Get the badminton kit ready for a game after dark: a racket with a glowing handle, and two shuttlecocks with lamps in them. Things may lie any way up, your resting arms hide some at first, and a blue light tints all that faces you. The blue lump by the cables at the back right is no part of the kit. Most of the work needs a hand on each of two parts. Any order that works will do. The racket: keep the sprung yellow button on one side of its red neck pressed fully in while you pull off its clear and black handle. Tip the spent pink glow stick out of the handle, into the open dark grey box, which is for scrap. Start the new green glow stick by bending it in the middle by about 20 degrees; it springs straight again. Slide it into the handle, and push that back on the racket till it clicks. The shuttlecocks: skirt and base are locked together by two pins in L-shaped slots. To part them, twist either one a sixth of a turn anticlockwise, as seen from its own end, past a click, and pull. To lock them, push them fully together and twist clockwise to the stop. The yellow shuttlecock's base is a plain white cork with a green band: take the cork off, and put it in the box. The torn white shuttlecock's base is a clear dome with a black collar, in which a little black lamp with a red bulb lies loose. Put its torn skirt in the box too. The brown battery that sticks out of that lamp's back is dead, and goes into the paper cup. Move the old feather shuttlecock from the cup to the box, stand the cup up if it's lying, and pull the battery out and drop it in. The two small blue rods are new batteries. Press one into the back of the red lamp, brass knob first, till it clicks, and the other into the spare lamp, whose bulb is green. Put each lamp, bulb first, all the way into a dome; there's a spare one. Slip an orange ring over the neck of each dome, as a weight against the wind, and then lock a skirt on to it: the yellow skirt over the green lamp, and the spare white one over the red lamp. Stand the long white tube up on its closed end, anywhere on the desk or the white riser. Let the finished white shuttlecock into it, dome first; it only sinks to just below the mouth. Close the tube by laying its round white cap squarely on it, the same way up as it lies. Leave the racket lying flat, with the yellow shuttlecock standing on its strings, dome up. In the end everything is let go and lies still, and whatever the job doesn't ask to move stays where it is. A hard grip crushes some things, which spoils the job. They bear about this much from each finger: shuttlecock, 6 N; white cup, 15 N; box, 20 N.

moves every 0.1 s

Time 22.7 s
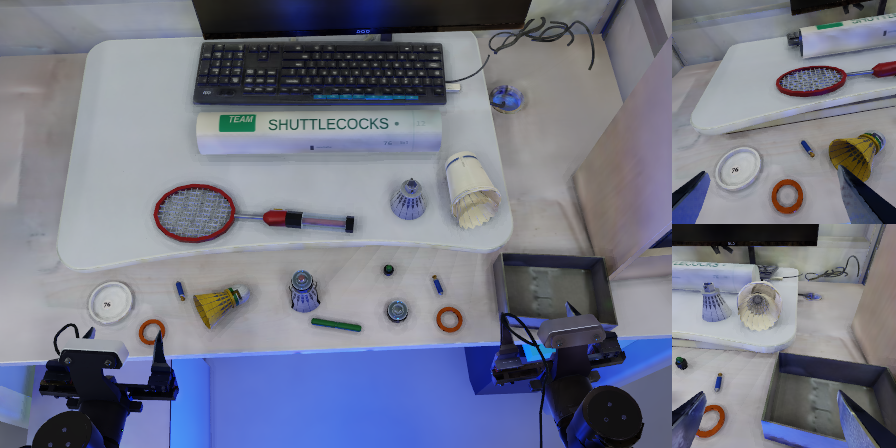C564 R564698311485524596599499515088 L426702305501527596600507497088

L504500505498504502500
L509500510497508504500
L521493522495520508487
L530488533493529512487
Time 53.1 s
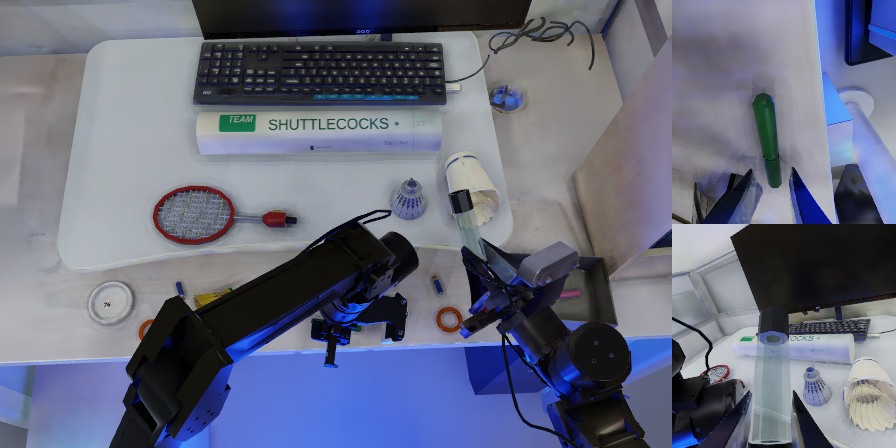C564 R538672324448500585582529550026 L491727315477597503485500401025

R500497500 L497504500
R500497500 L497504500
R499497499 L498504500
R499497499 L498504500
R499497500 L498504500
R500497500 L498504500
R500497500 L497504500
R499497500 L498503500
R499497500 L498502500
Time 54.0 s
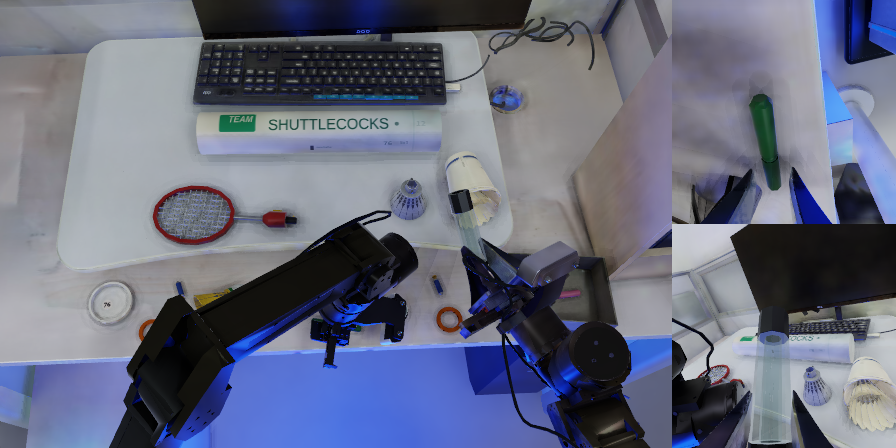C564 R538672324448500585582529550026 L491727315476597503485500401025

R499497499 L499502500
R499497499 L499502500
R499497500 L499502500
R500497500 L499502500
R500497500 L499502500
R499497500
R499497499
R499497500 L499500500500499500476
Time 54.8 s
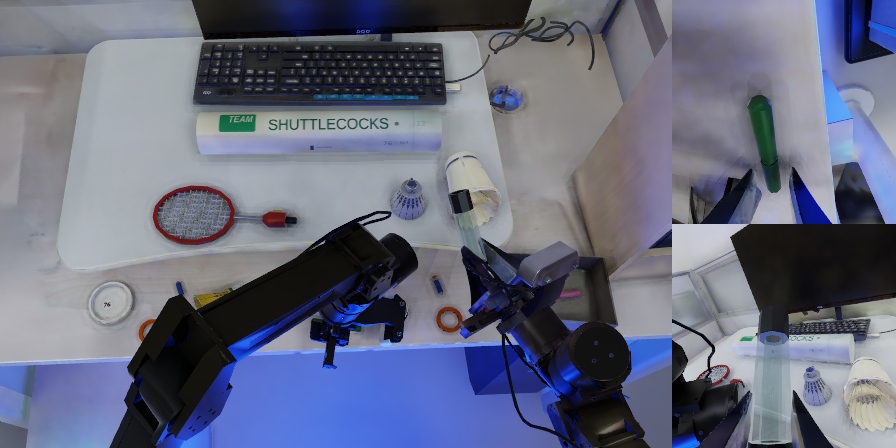C564 R538672324448500585582529550026 L490728315476597503484499401018

R499497500 L500500500500499500476
R499497500 L500500500500500500490
R500497500 L500500500500500500493
R500497500 L500500500500500500493
R499497499 L500500500500500500493
R499497499
R499497499
R499497500
R499497500
R500497500
R500497500
R499497500
R499497499
R499497499
R499497500
R499498500
R500498500
R500497500
R499497500
R499497500
R499497500
R499497499
R500496499
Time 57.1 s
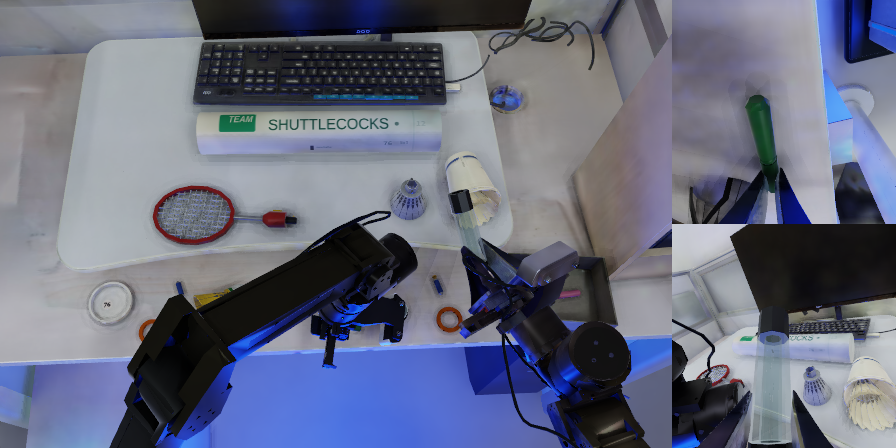C564 R538672324448500585582529550026 L490728315476597503485499401009

R500496500 L500493500
R499498500 L500486500
R499498500 L502468502506506498493
R499497500 L503453502512512496493
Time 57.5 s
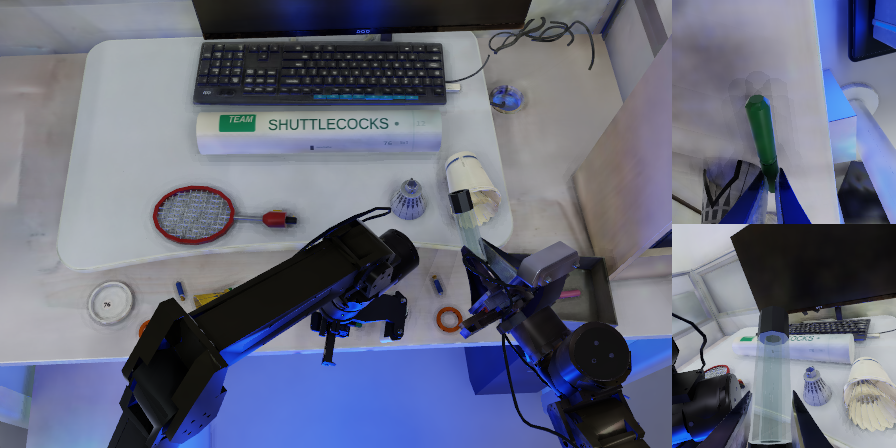C564 R538672324448500585582529550026 L491721316478597508481504402009

R499497500 L506435506524522496493
R500497500 L507427510533529496492
R493500500502495500490 L504424518537528500493
R485502500502490500490 L500423525538523502493
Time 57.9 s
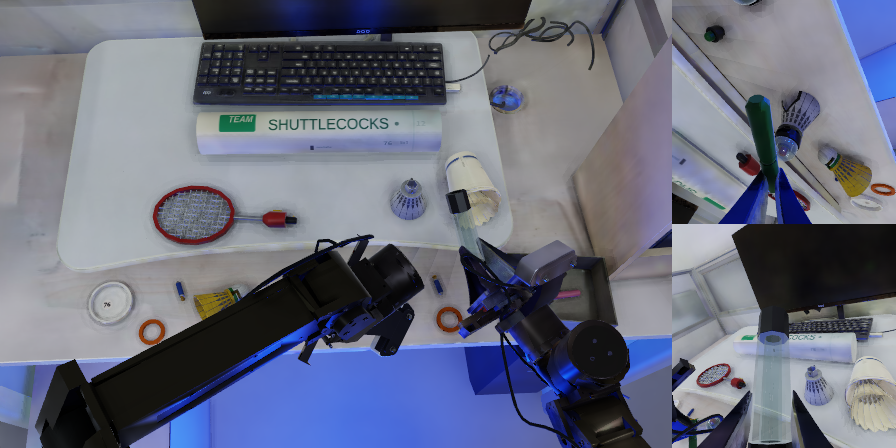C564 R537673324445500584580529553026 L492695320489586551450539423009

R465507499503476500490 L492426532536517506492
R451510498504465500490 L488426535535513508493
R443508496505459500490 L482430538534507509493
R443504495507459501490 L477434538532503509493
